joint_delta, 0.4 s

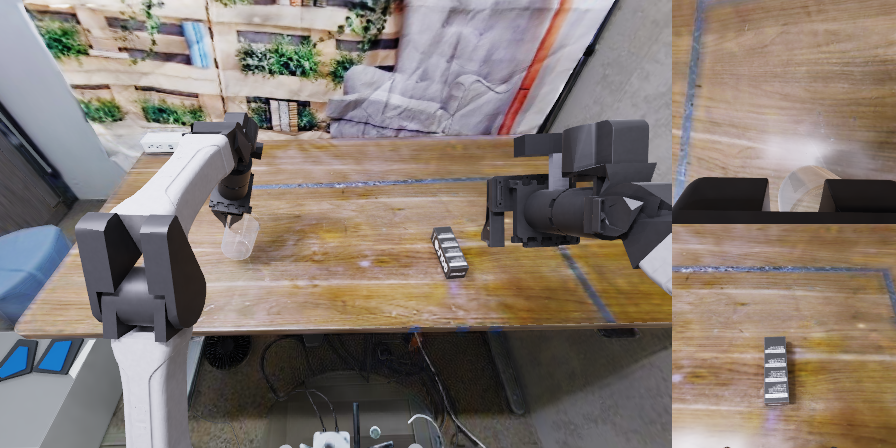R joints 0 73 71 -41 0 -1, 338 -253 231, 74 0 -68, 1 -100 1, 73. L joints -6 129 124 -64 -22 -1, 483 266 132, 37 34 -87, 6 -94 -34, 5. Camera 1 34 624, 69 -1 -72, -3 -100 -2

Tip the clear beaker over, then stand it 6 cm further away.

L576531498568743500495
